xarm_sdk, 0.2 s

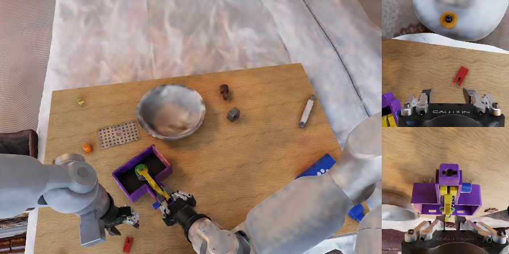R 376 78 187, 67 55 -50, -64 77 -1, 18. L 282 161 146, -4 -19 -98, -29 94 -17, 52. Camera 86 -6 977, 53 0 -85, 0 -100 0
right.set_servo_cartesian([376.2, 77.6, 186.9, -178.7, 59.8, -139.3])
right.set_gripper_position(153)
left.set_servo_cartesian([282.3, 160.9, 145.6, -170.1, -5.6, -163.6])
left.set_gripper_position(437)

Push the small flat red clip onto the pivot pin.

right.set_servo_cartesian([376.2, 77.8, 187.0, -178.8, 59.8, -139.4])
right.set_gripper_position(160)
left.set_servo_cartesian([275.3, 162.8, 144.6, -172.8, -3.4, -172.5])
left.set_gripper_position(440)
